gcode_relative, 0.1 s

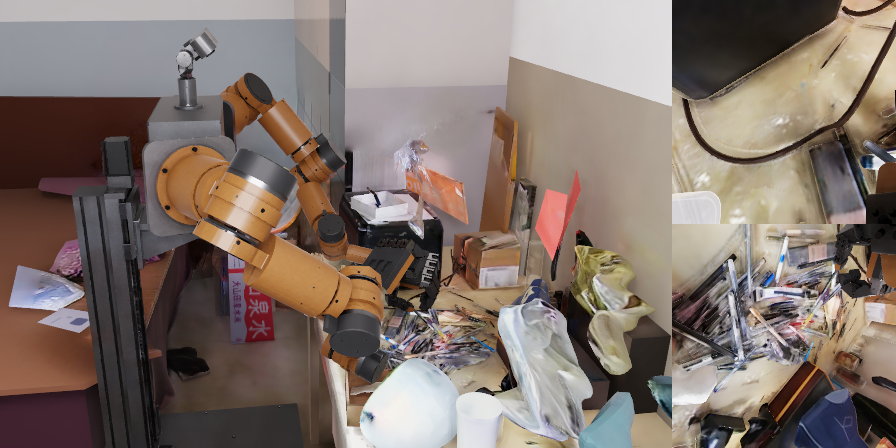R 453 -75 222, 55 38 -74, -81 4 -58, 24, tips -97 -80 142, -87 -102 145, -62 -118 142, -37 -90 42, -19 -109 33. L 549 118 33, 12 19 -97, 99 10 14, 24, tips -98 81 143, -90 106 145, -62 118 141, -37 90 42, -18 109 35. Camera 32 -1706 984, 13 93 -34, 99 -14 0

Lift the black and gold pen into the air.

T1 G91 G1 X0.0 Y0.0 Z0.0 A0.0 B0.0 C0.0 S23.3
T2 G91 G1 X0.2 Y0.0 Z-1.4 A0.9 B-0.5 C0.4 S22.4
